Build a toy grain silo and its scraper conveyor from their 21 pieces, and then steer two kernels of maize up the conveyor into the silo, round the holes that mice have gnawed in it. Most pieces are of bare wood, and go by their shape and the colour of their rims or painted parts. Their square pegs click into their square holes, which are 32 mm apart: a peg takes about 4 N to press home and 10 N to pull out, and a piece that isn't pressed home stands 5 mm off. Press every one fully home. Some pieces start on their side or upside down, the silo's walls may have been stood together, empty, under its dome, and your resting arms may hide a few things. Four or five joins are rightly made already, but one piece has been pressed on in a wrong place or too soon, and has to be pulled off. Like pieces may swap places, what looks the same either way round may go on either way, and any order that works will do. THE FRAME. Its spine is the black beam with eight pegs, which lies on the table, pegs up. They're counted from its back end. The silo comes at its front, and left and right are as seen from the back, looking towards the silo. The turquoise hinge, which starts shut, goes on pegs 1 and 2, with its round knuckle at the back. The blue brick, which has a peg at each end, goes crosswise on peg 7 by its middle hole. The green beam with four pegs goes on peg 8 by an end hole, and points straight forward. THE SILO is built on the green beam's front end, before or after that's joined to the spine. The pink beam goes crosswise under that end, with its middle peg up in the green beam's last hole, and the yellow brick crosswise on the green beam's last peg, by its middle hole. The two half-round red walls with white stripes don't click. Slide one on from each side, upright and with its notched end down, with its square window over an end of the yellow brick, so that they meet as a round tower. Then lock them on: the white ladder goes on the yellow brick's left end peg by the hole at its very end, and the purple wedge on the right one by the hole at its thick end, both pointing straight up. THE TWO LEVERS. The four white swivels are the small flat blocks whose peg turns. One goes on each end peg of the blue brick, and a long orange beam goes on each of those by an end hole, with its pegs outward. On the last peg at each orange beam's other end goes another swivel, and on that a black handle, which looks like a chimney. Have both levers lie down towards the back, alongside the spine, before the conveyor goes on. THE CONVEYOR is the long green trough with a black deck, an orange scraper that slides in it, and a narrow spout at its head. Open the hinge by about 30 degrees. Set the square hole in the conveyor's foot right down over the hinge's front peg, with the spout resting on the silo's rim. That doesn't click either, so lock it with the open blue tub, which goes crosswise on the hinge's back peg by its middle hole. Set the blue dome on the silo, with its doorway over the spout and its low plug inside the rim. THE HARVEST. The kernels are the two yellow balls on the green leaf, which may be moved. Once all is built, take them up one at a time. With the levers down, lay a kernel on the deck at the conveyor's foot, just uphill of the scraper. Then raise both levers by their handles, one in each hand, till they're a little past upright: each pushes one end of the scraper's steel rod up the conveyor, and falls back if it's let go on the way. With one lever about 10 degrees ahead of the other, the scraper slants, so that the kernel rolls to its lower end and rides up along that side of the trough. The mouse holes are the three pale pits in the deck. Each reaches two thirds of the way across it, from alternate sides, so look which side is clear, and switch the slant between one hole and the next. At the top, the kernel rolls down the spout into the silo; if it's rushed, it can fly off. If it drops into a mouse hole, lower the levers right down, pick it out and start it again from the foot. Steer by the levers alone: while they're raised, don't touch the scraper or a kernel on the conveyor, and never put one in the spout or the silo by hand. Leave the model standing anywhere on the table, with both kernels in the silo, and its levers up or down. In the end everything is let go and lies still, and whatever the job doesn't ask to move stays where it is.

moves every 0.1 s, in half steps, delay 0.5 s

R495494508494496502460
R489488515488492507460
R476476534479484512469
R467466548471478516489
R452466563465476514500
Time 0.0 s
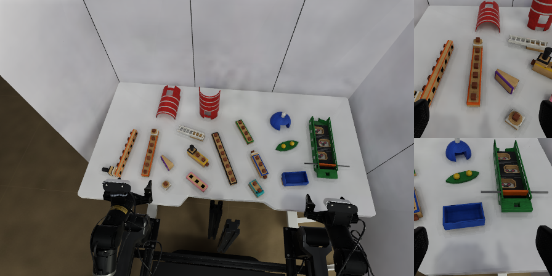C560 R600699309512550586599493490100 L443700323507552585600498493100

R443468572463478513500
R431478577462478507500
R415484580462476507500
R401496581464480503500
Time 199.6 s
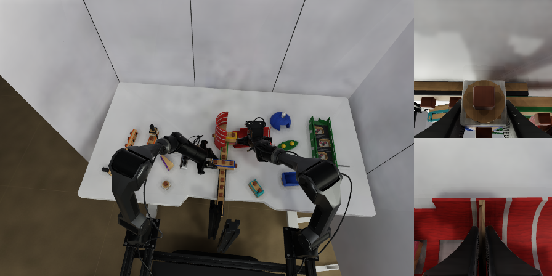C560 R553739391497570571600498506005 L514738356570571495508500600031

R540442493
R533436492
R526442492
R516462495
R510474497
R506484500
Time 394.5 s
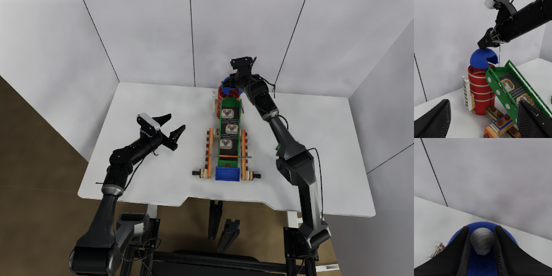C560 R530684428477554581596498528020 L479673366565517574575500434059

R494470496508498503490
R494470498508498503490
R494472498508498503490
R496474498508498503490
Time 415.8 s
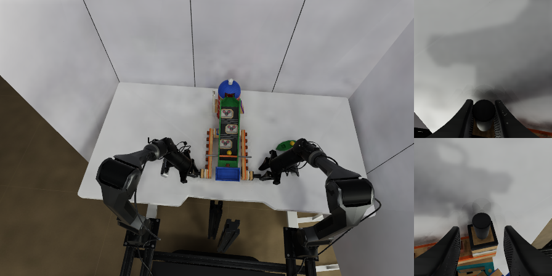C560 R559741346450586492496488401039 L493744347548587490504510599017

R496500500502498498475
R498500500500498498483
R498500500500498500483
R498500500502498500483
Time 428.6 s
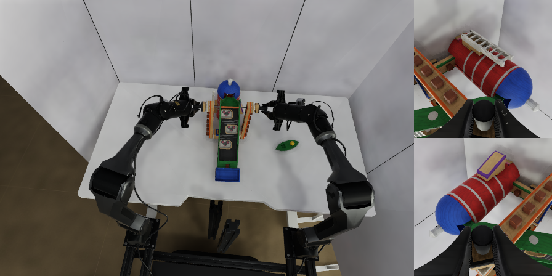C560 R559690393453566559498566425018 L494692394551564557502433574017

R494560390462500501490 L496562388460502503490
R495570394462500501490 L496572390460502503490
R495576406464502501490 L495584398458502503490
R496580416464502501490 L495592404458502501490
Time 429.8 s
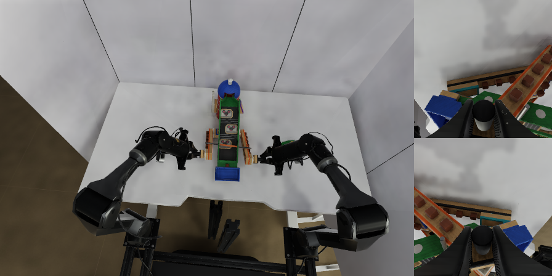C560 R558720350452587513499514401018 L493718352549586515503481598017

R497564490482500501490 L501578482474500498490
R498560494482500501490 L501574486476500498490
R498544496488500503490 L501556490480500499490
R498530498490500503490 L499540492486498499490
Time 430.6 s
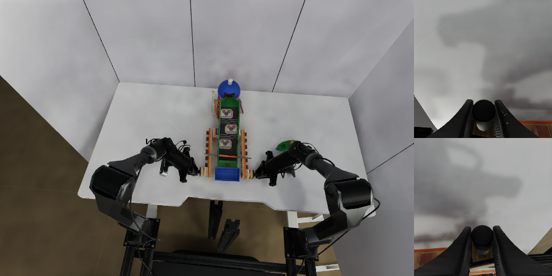C560 R557741346451587493498491400018 L493741347547588493504506600017

R498494498 L501504492
R498494500 L501504492
R498494500 L500502494
R510476501 L500502494
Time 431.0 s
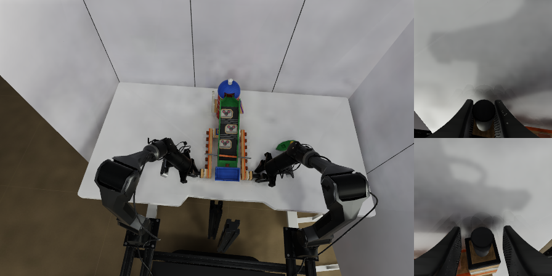C560 R557743345451587491499490401039 L493743347548587491503508600017

R520458503 L500500496
R547430515506492498491 L500500496
R570410531514484493491 L500502496
R601422569530454474495 L500502496
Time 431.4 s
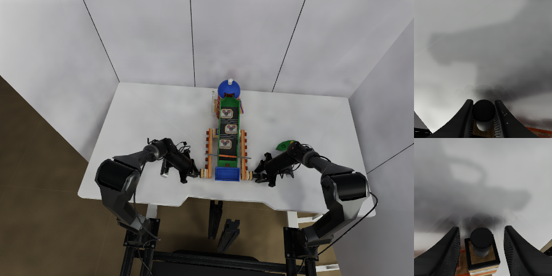C560 R557743345451587491499489401039 L493744347549587491502509600017

R623442598545428457500
R635466623552406442500
R640482633550400434500
R638496635539402431500
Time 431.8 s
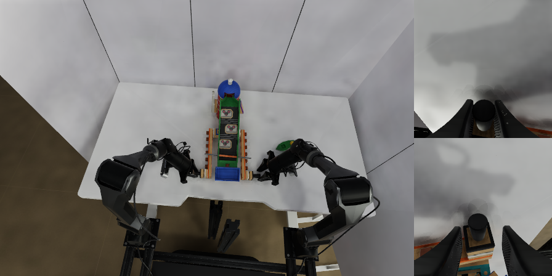C560 R562735347451587491502490400031 L493744347549587491502509600017

R634502635533406432500
R604520605522430446500
R576534577515452463500
R543526547511476481500
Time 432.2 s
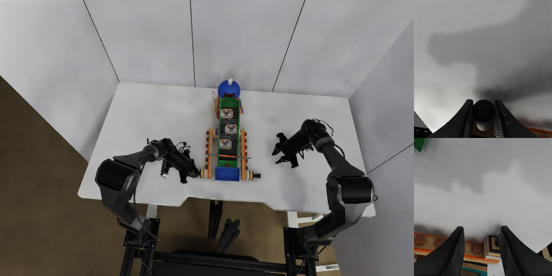C560 R582727367482598500551510415031 L493744347549587491502509600017

R524510530509488491500
R514498521508496495500
R511494517508498497500
R511494517506498498500
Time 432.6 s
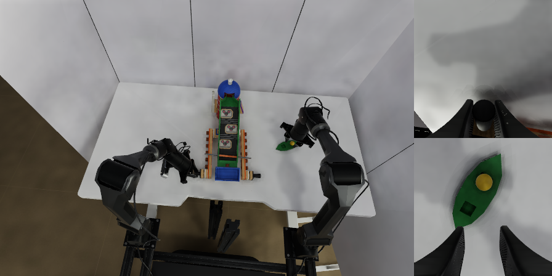C560 R596732380507600507581499441031 L493744347549587491502509600017

R511494517506498498500
R509494513506498498500
R507496510
R502498506
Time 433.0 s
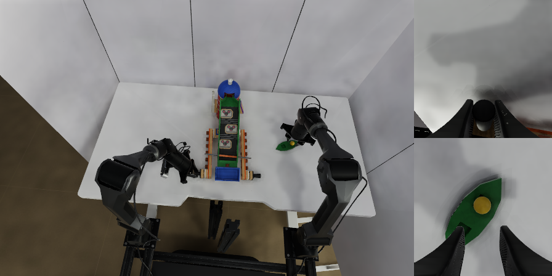C560 R597733381508599508582498443031 L493744347549587491502509600017

hold
hold
hold
hold
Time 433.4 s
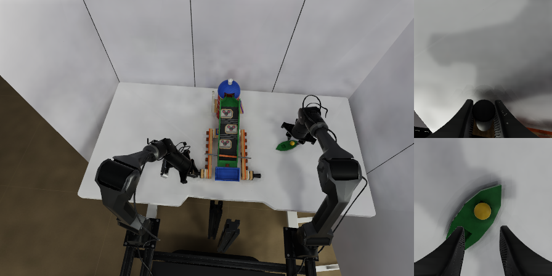C560 R598733383509599511583498444031 L493744347549587491502509600017

R502516502
R504532506
R506542506
R506548502
R506542498
R504534498
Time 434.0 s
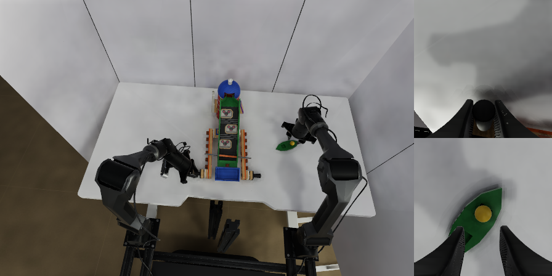C560 R599733383509599511583499444031 L493744347549587491502509600017

R504528498
R504526496
R502520494
R501514492
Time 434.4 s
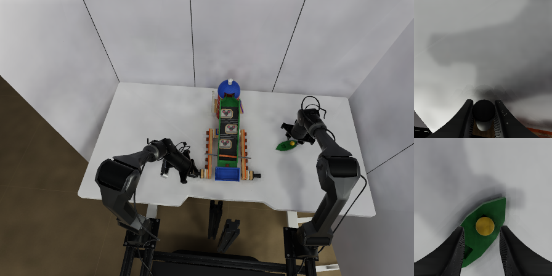C560 R599739385509599512583499444031 L493744347549587491502509600017

R499510492
R499508492
R499508492498502500469
R499508492496502500469
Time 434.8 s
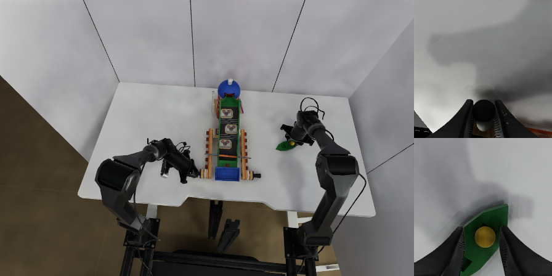C560 R600742386509599512583499444031 L493744347549587491502509600017

R500506494498502500482
R500506494498502500482
R500506494498500500482
R497486492
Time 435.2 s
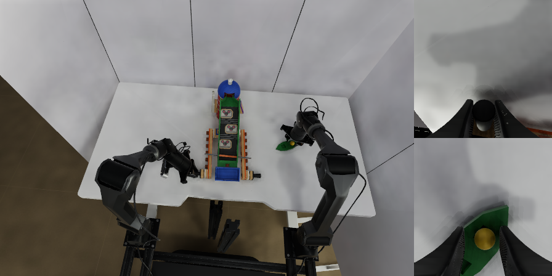C560 R600742385509599512583499444019 L493744347549587491502509600017

R497466488
R473426480500496498490
R448386472504490496490
R409368462512482493490
R381366454519474491490
R362382444523468490490
R355400432523466490490
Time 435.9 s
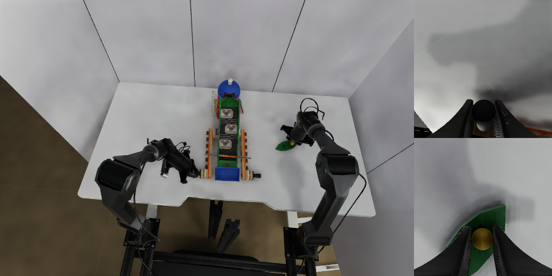C560 R600740384510599511583498444019 L493744347549587491502509600017

R351420428523464490490
R347430431526464492490
R341446437526466494490
R337460441526466496490
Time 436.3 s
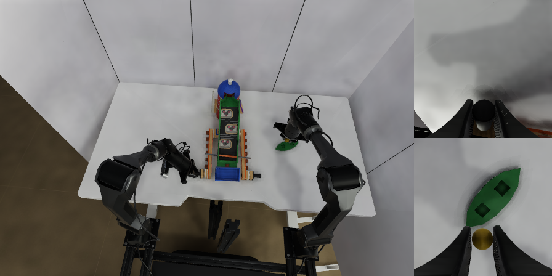C560 R579719376512597523591498458019 L493744347549587491502509600017

R338482449524470498490
R339498457524472500490
R378520480518480501490
R414530500512486505490
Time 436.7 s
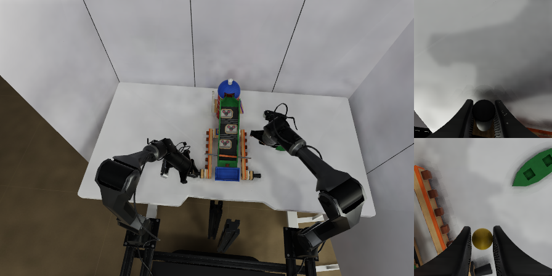C560 R556711366511593536597498477019 L493744347549587491502509600017

R455518511508494505490
R477502510506498506490
R490492505
R492490503
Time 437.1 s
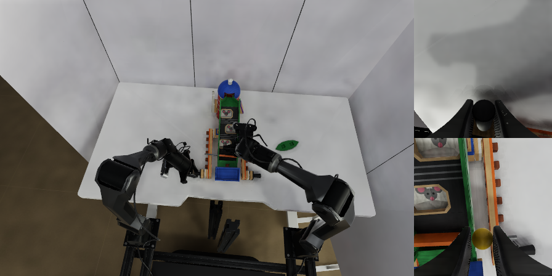C560 R532712357506588547600496494019 L493744347549587491502509600017

R494490500
R494490500
R494492500
R494492500
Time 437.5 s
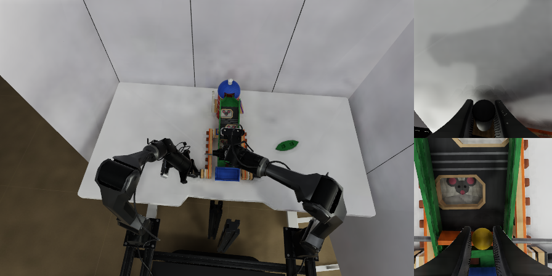C560 R527716359504587549600498496019 L493744347549587491502509600017

R496492500
R496494502
R498494502
R498494502
R498496500
hold
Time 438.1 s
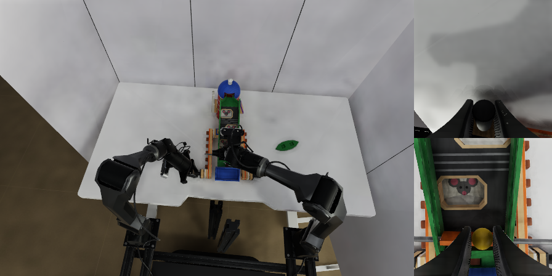C560 R527716359504587550600498496019 L493744347549587491502509600017

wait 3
R501512508
R499524518
R500530522
R502538522
R507534516498500496514
R509526507498500496511
R510520503498500494508
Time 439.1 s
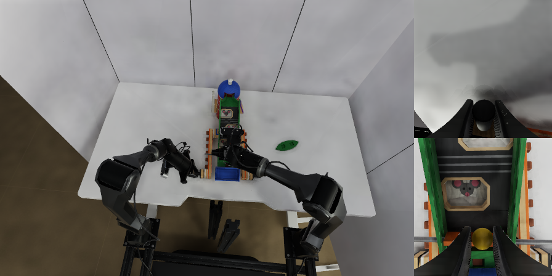C560 R526715359502586551600500497019 L493744347549587491502509600017

R510518501498500494500
R510518501496502494500
R508518501496502496500
R507500489
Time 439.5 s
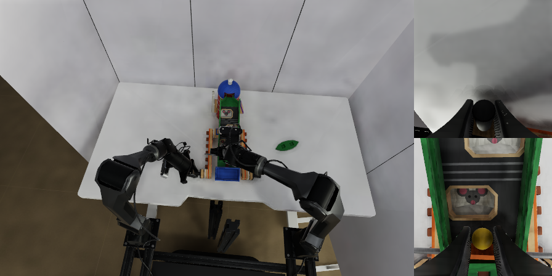C560 R525718362500586552600501498029 L493744347549587491502509600017

R506478477
R518446467492512505511
R531416458487522513511
R560432470470548530506
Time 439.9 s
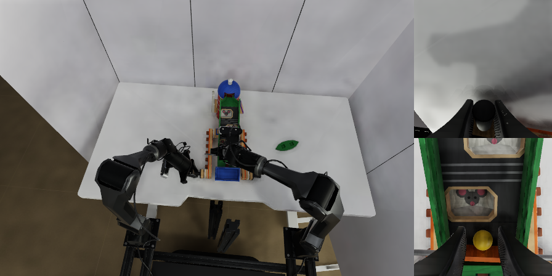C560 R525719362501586551600500497029 L493744347549587491502509600017

R587462486455568543500
R606504497443584552500
R606526495442590554500
R595542479440590554500
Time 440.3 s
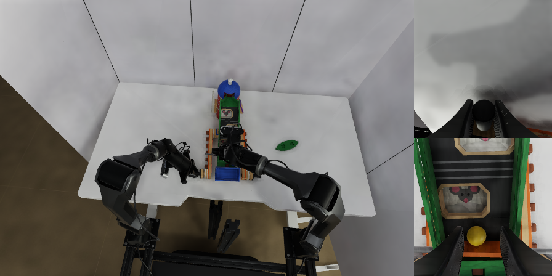C560 R527714359503587549600501492038 L493744347549587491502509600017

R586554466440590554500
R573560451438588552500
R560564446440590552500
R536568443443588552500
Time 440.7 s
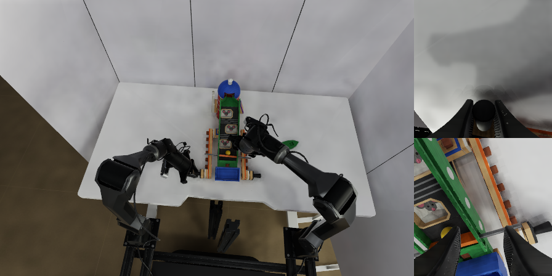C560 R543711360495597525585517450039 L493744347549587491502509600017

R522572444447588550500
R499564460462566537500
R484556475476546526500
R481534491489524513500
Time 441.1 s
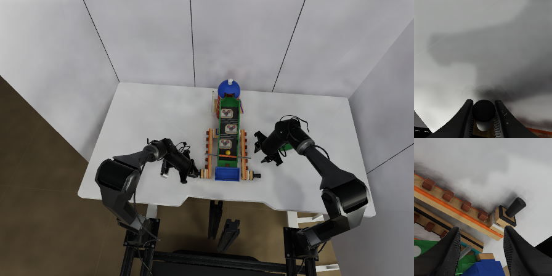C560 R559722355476597498543509410039 L493744347549587491502509600017

R486516497497512508500
R492502501498506504500
R494500500
R494498500
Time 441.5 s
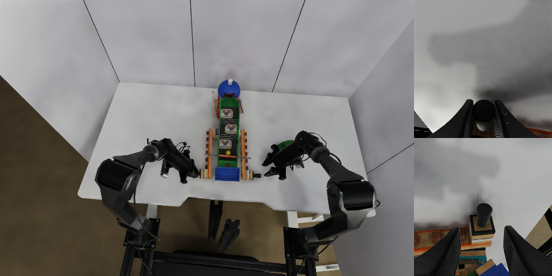C560 R563734347453588490502490401039 L493744347549587491502509600017

R494498500
R496498498
hold
hold
